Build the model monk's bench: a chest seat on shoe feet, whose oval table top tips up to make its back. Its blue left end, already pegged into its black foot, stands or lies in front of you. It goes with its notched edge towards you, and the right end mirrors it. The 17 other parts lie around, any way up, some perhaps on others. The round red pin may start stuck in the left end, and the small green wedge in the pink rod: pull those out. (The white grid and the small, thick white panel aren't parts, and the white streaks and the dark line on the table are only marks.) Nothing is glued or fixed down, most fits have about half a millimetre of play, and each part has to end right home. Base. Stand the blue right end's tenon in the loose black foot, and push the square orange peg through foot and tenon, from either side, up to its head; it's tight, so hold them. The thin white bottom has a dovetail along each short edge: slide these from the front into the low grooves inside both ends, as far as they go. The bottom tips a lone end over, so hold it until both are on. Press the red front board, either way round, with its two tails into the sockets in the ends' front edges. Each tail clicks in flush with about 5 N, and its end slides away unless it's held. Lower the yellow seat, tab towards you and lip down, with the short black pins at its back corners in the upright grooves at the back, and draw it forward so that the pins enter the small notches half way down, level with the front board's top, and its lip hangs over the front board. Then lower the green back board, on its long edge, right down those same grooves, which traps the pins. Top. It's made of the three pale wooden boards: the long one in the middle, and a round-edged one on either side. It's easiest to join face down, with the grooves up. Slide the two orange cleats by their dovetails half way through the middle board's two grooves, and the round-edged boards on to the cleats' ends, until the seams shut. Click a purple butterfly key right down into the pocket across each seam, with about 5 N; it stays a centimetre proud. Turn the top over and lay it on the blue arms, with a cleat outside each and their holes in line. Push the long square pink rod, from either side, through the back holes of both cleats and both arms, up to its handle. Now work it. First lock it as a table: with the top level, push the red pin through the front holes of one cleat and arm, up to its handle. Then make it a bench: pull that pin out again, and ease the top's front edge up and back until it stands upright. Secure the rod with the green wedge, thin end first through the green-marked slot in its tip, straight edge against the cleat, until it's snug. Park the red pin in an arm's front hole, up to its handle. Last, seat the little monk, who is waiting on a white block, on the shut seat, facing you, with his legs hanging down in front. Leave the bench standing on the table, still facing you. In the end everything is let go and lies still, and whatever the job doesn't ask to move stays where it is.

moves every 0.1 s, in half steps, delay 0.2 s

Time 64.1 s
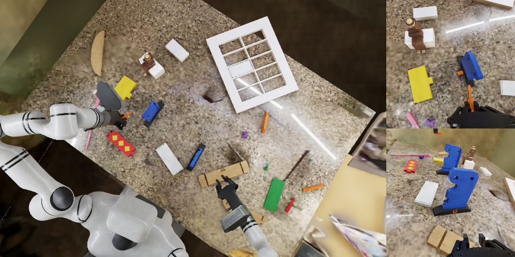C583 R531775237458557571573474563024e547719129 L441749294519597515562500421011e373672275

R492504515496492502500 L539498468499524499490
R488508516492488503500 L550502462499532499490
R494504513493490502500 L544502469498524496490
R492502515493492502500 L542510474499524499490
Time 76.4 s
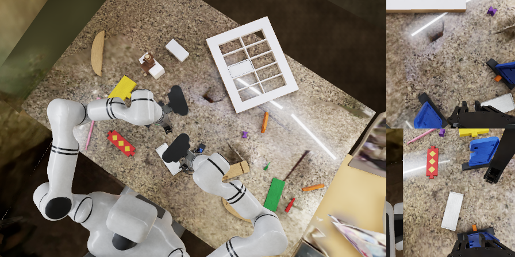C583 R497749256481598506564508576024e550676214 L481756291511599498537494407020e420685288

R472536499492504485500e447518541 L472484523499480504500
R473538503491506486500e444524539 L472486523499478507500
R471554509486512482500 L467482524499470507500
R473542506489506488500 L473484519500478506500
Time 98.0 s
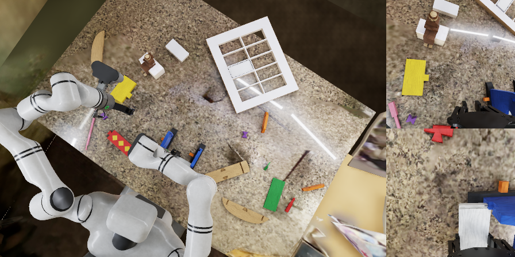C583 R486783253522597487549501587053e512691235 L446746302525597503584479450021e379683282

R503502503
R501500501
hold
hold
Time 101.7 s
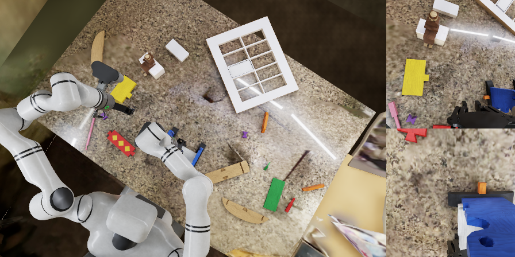C583 R492783264522597487547501588057e509692236 L446746302525597503584479450021e379683282

R503500508500498500500
R506500511
R506500514
R505500510
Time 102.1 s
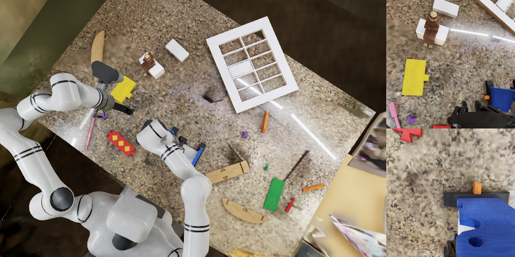C583 R493783266522597487546501589057e508693236 L446746302525597503584479450021e379683282

hold
hold
hold
hold
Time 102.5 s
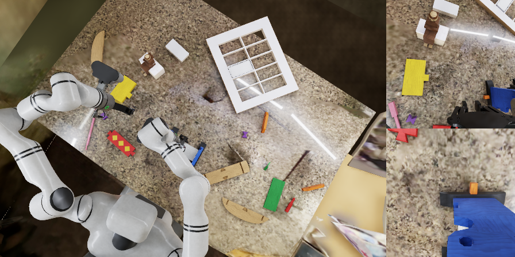C583 R494783267522597487546501589057e507693236 L446746302525597503584479450021e379684282

R499476499 L498514485494484500540
R498450496 L495526469489468501540
R499456499 L492534464486468504528
R500474500 L491534465488468505510
R499486499 L492534464488466505500
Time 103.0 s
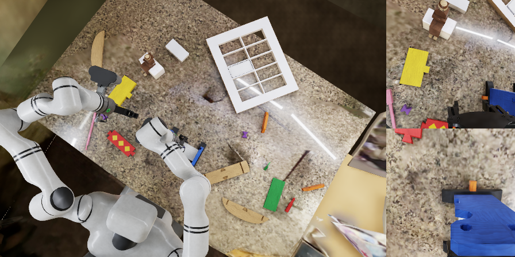C583 R494777267523597487546501589057e507690236 L446749298524597502591478465056e377684282

R499492499 L489534464486468504500
R499494499 L488534465487468502500
R499494499 L488534465486466504500
R499494499 L487534467488466505500e491520498
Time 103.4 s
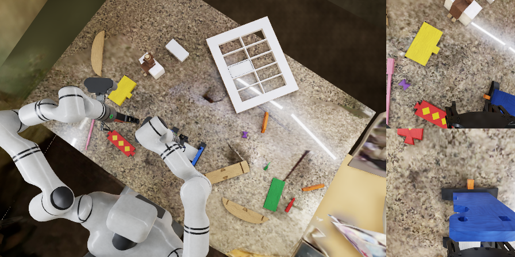C583 R495775267523597488546501589057e508688235 L444756291522598498597478492061e376686281

R499494499 L488534465488468505500
R500496497 L488536462486468504500
L488536465487466502500
R500502497 L487536467487466502500
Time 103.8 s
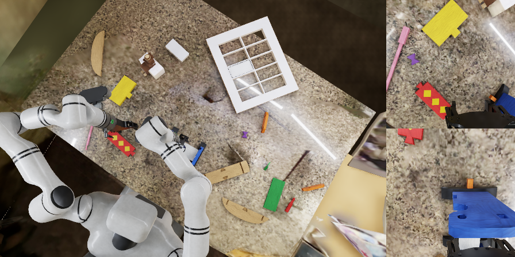C583 R495774267523597488546500589057e508688235 L441763284519598494596482520061e373689280

R499504499 L487534464486468504500
R497504500 L487534464486468504500
R496504499 L487534464486466504500
R497504500 L492522479493480502500
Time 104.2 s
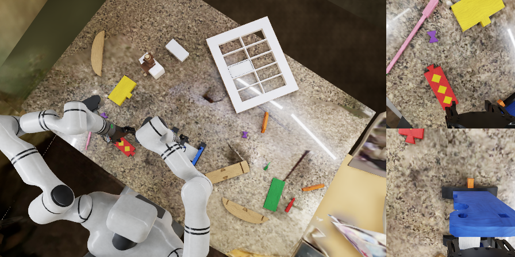C583 R495774267523597487546501589057e508688235 L438769277519598490588487545061e370691278

R497504500 L493518481493484502500
R497504500 L495520479493478502500
R496504499 L492520476492480503500
L496512486494490500500
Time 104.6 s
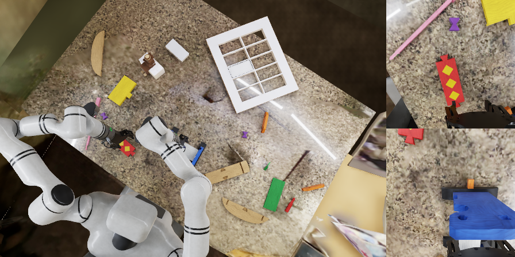C583 R495774267522597487546501589057e508688235 L436774273519597487579493561061e368693277

L498510490497492500500e494516495
L497512489497488500500
L498512485494490500500
R499502499 L498510487494490500500
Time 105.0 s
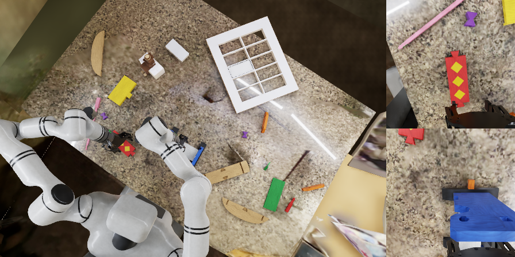C583 R494775267522597487546501589057e508688235 L435777270519597486572496569061e367695275

L498510490496490502500
R500502500 L497510489496490502500
L500508492497494500500
L500504494
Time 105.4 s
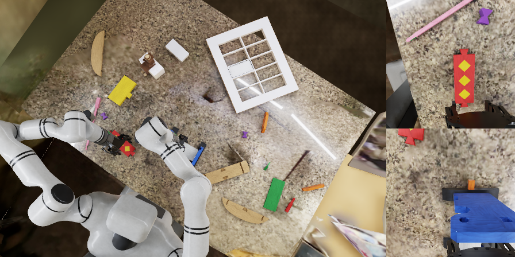C583 R494775267522597488546501589057e508688235 L434779268519597484567499574061e366697275

hold
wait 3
L503506497
L503512497
L503512497
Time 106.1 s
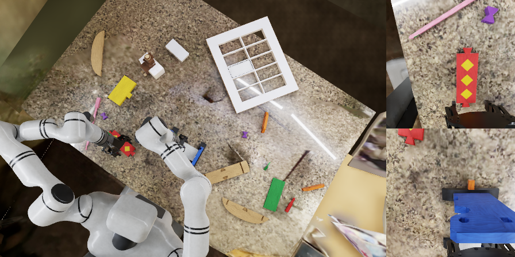C583 R494775267522597487546501589057e508689235 L434779267520597484565499576061e365697274

L504512498
L504514498
L504512498
L503512497
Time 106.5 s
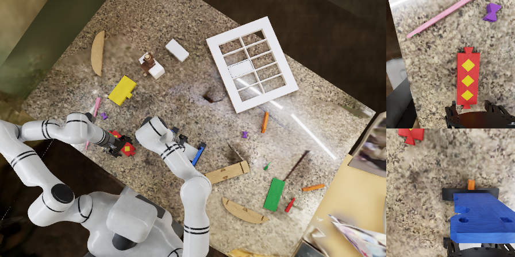C583 R494775267522597487546501589057e508689235 L435782267520597484565499576061e366699274

L503514497
L503512497
L505512497
L504514498
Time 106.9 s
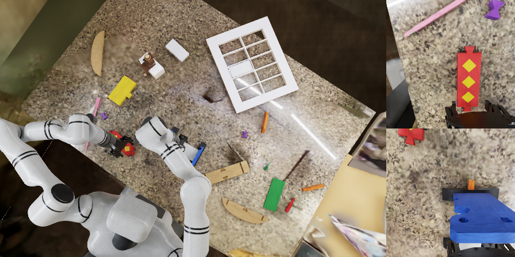C583 R494775267522597487546501589057e508689235 L435784266520597484565499576061e366701275

L503512497
L503512497
L503512497
L504510498
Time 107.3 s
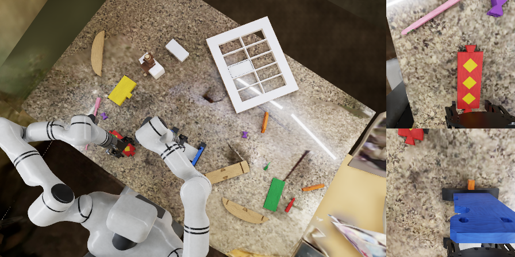C583 R494775267522597487546501589057e508689235 L436787266520597484565499576061e367703275

L504512498
L503514497
L503512497
L501506499
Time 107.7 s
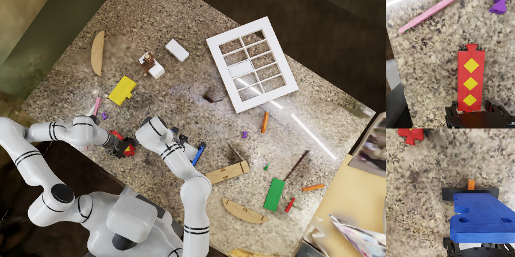C583 R494775267522597487546501589057e508689235 L436789265520597484566499576061e367705275

hold
hold
hold
L500500500500498500460
L500500500500498500460
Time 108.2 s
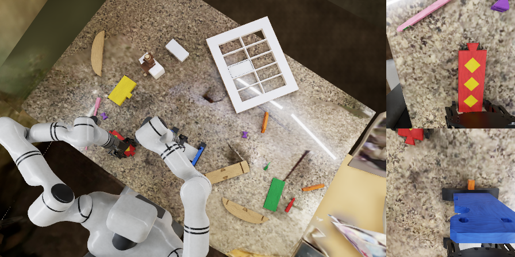C583 R494775267522597487546501589057e508689235 L437790265520597484566499576061e367706275

L499496501500500500460
L500496500500500500460
L500496500500500500460
L499498501501502499460
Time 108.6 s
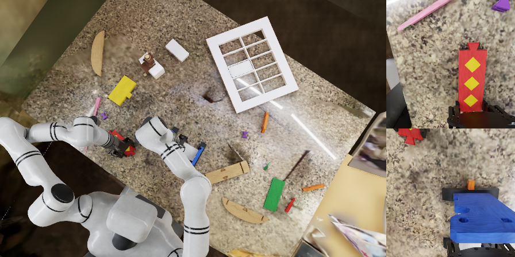C583 R494775267522597487546501589057e508689235 L437790265520597483565500576047e367705275

hold
hold
hold
hold
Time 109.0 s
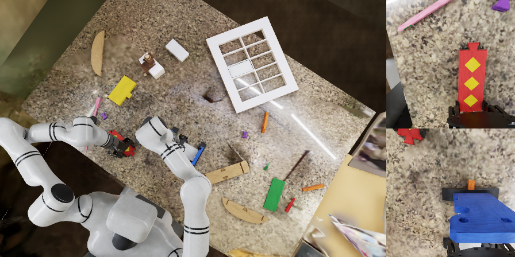C583 R494775267522597487546501589057e508688235 L436790265520596483565499576047e367705274

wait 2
R505482510503510508464 L500474500
R511462518507520517465 L500450500
R518456522508522518477 L507436504503506497490
R518460519507520517494 L514432505505512491490
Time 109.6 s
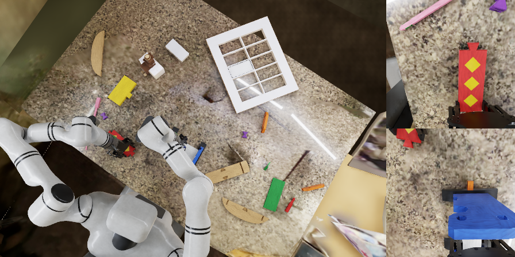C583 R494773268518598488550502587036e510688235 L437786265521596483565499576047e366703274

R512466516505518515500 L517436505507514490490
R514468515505516512500 L520440505508514488490
R512468513505516512500 L529438504508516485490
R514466515504518514500 L530438503508516485490
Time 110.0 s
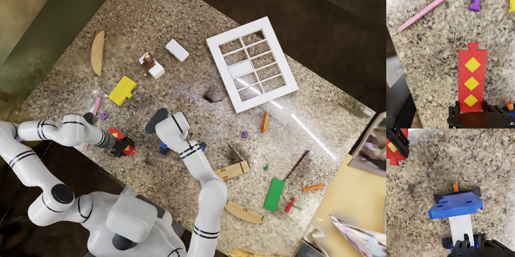C583 R497766271505599490561505579022e519684233 L441773265526595485571492570047e366695275

R509478508503512508500 L517460502505508491490
R512478508503512508500 L521462500505508491490e506496505
R509472511505514512500 L534450498509514487490e510498509
R515466516506518514500 L544442496509516484490
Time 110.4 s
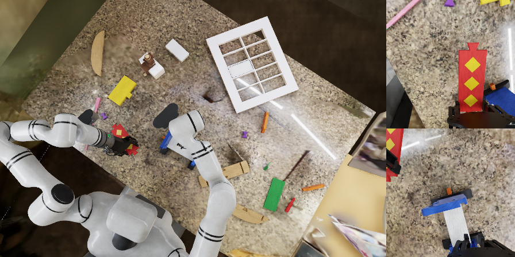C583 R499760274496600493568508573022e525681232 L446762266534593487576482563047e365691274

R509478508503510508500 L525466496505510491490
R512472511505514512500 L537462501509512487490
R514458515507520519500 L558444501514520478490
R522452520508524518500 L571448504517522475490
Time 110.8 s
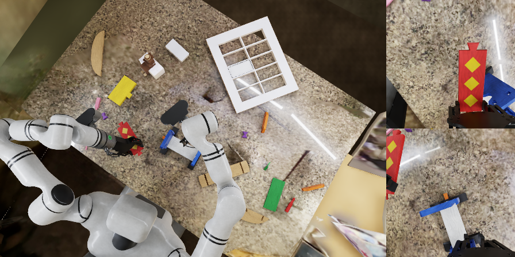C583 R500755276487599497574512567022e530680229 L453753266541590488579471555047e367690276

R520456520508524518500 L570462506516518476490
R514468515506516514500 L553476504510512482490
R516468512505516512500 L554482503510514482490e524530516
R514460515507520517500 L566484508514518478490
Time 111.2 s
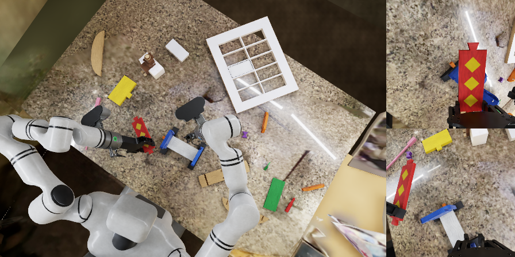C583 R503747279475597504581518556022e537678225 L465744267554584492579453540047e371691278

R515468513505516512500 L554486503510514482490
R516468512505516512500 L552490501509512484490
R514460515505520518500 L567488506516516479490
R515468513506516514500 L554490503510512482490
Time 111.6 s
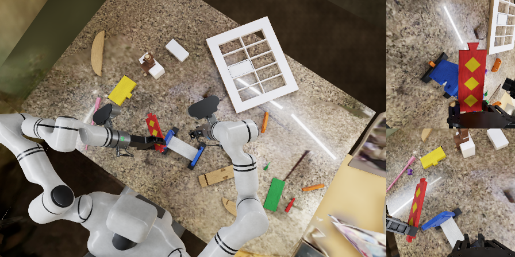C583 R506740282466594511585525547022e542677222 L476741269563577494576440527047e375697281

R516470512505516512500 L554490500510512482490
R515462513507518517500 L567492503516514479490
R515468513506516514500 L554492500510510482490
R516470512505516512500 L552488496509510484490
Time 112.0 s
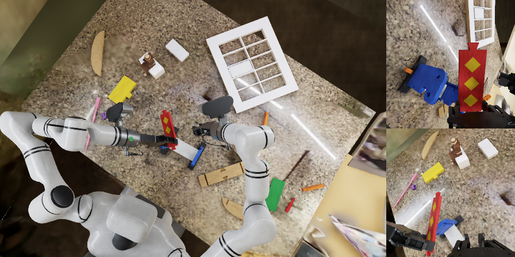C583 R508734285458589519587533538022e546677218 L488739271572569495569429513047e379703283

R513466512504516514500e518508486 L557488500513512482490
R515466513505516512500e516508488 L556486497513512482490e533540502
R513478509503512508500 L547488496509508487490
R512482508503510508500 L538490494507506490490
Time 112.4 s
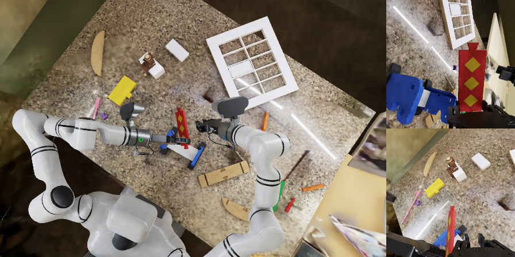C583 R511727288452583528587540529022e550677215 L499737271580560496560420500047e384709283

R507482507503508508500 L529490494505506491490
R507486504502506504500 L522492496504506493490
R503488503502506504500 L518494498503504494490
R503488503502504504500 L515496498504502496490
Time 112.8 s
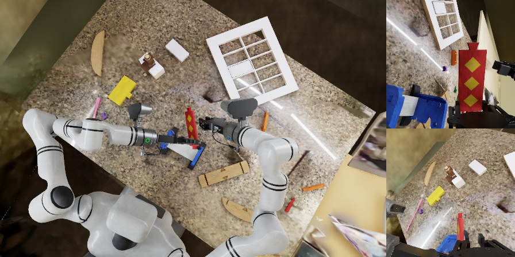C583 R513723289450580533586545524022e552678213 L506735271584554495554416493047e388714284

R506490503502504504500 L517496496504502496490
R504490504 L515494495504504496490
R503490503502504504500 L515494495503504497490
R501494501 L513498498
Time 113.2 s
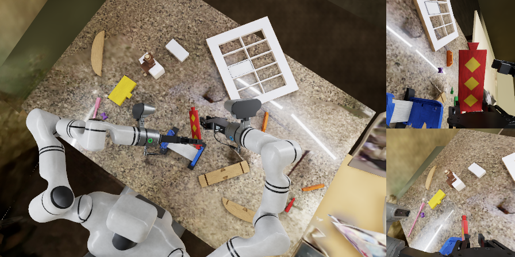C583 R513721290448578535586547522022e553678212 L509734271586552495551415490047e390715284

L507498498
hold
hold
hold
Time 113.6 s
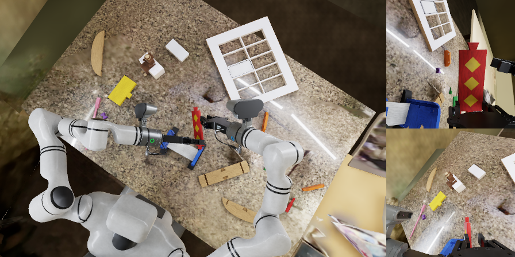C583 R514721290448577536585548521022e553678212 L510734271586551495550414489047e391716284

hold
R497502503
R492504506
R492506503
R490508502
R490510505
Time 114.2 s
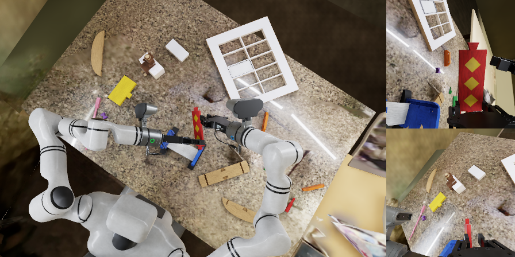C583 R513721291448577537585548521022e553678212 L510733271586551495550414488047e391715284

R493510505
R490508505
R489508506
R490508505
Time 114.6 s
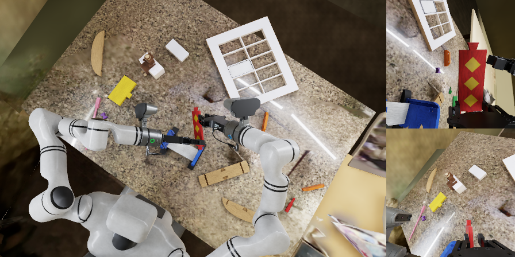C583 R512722292448577536585548521022e553679213 L510733271586551495550414488047e392716284

R492510503
R490510502
R490512502
R492512503
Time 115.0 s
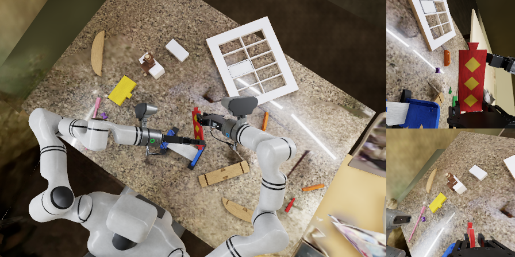C583 R510723293448577537585548521022e552680213 L510733271586551495550414488047e392716284

R492514503
R493512502
R493512502
R492512503
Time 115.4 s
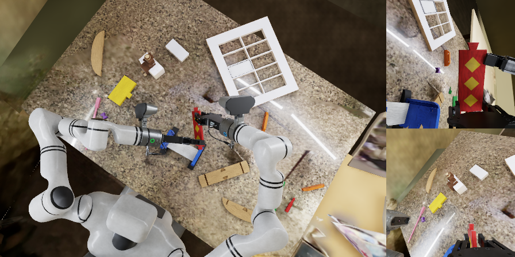C583 R509725294448577537585548521022e552681214 L510733271586551495550414488047e392716284

R492512503
R496508502
R497504500
hold
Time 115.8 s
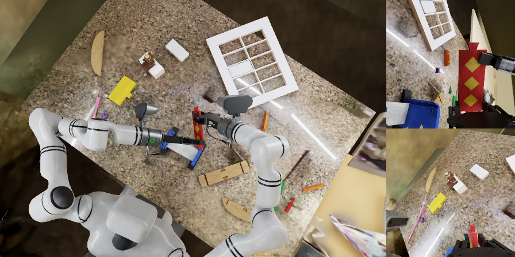C583 R508727294448577536585548521022e552681214 L510733271586551495550414488048e392716284

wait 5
R500500500499500499478
R500500500499500499478
R499500499500500500490
R499500499500500500493
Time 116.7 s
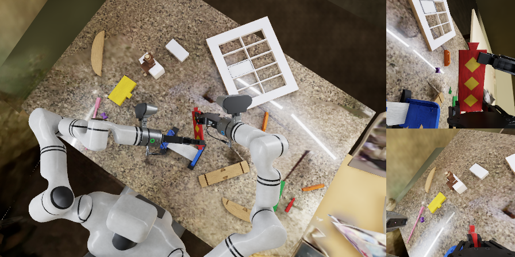C583 R508727295448577536585548521009e552681215 L510733271586551495550414488048e392716284

R499500499500498500493
R499500499500498500493
hold
hold
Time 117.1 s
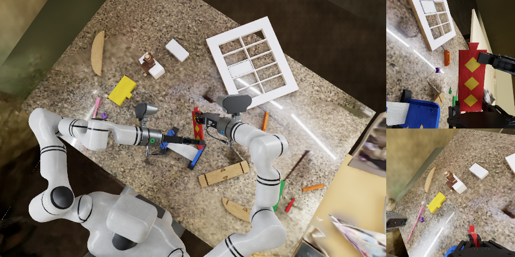C583 R508728295448578536585548521008e552681215 L510733271586551495550414489048e392716284

hold
hold
L499500499501500499514
L499500499501500499513
L501500499499500499510
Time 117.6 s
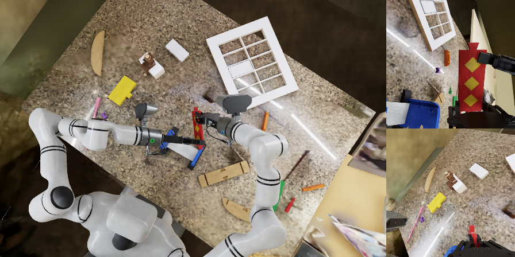C583 R508728295448578536585548521008e552681215 L510733271586551495550414488048e392716284

hold
L500504503
L497504503
L497504503
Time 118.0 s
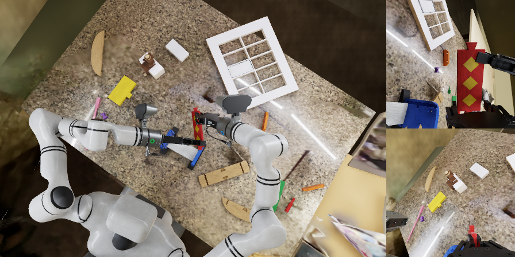C583 R508728294448578536585548521008e552681215 L511733270586550495549414488059e391716284

hold
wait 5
R510504498 L490496502
R515508498 L483492504501502501500
R518510495 L482492505
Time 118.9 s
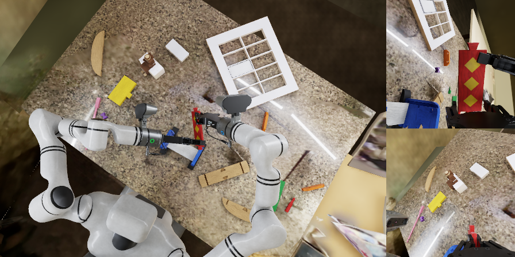C583 R508728294448578536585548521008e552682215 L510733271586550494549414489059e391716284

R515510495 L486494506
R512508495501498499493 L488494505
R511506497 L486494504
R513506498 L486496504
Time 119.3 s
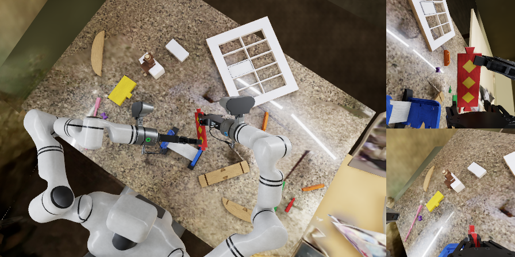C583 R511730294448578536585547522008e553683214 L507732271586550494550414488059e388715283

R513508498 L489496503
R508504497 L493498502
R504502498
hold
